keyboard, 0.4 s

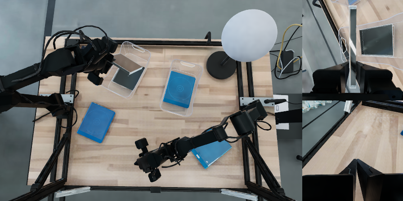R -65 954 -106, -75 58 -32, -39 0 92, 0. L -156 770 321, 42 81 40, -45 57 -69, 10. Camera 1012, 0 98 20, 100 0 0

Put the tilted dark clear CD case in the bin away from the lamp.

R> d2 r3 w1 L> d20 f29 w38 k2 q5 j2 x10
